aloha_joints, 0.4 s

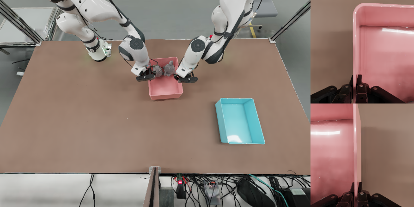R joints 35 18 19 -123 -4 147 52, 335 -37 119, -1 12 -99, 9 -99 -12, 4. L joints -16 4 -26 -143 -4 149 -44, 353 196 123, -1 -9 -100, 10 -99 9, 4. Camera 825 27 936, -33 -2 -94, 0 100 -2
[-0.284, 0.061, -0.461, -2.490, -0.073, 2.607, -0.767, 0.05, 0.614, 0.316, 0.328, -2.155, -0.072, 2.566, 0.904, 0.04]

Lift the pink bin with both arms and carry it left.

[-0.300, 0.181, -0.415, -2.503, 0.041, 2.737, -0.818, 0.00, 0.663, 0.439, 0.273, -2.105, -0.144, 2.612, 0.960, 0.00]
